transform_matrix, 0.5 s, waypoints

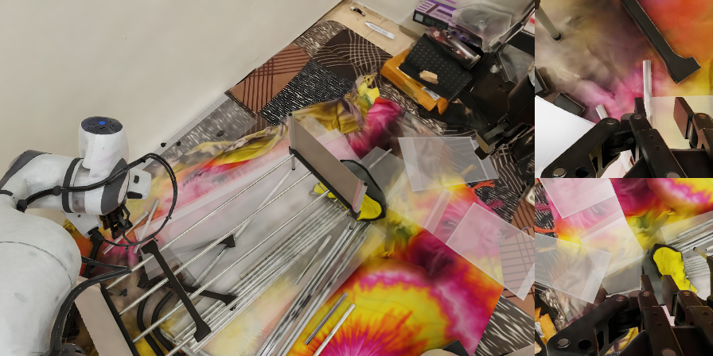R 346 -467 381, -1 -1 -100, 1 100 -1, 16. L 649 245 63, -15 36 -92, 93 37 0, 32. Camera 242 11 890, 40 -20 -90, -44 -90 0
right matrix: -1.000 0.015 -0.010 0.346 0.015 1.000 -0.007 -0.467 0.010 -0.007 -1.000 0.381; gripper: 0.016
left matrix: -0.339 0.929 -0.149 0.649 0.854 0.371 0.365 0.245 0.394 -0.004 -0.919 0.063; gripper: 0.032

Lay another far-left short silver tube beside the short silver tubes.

left matrix: -0.362 0.918 -0.162 0.648 0.845 0.397 0.358 0.244 0.393 -0.008 -0.920 0.018
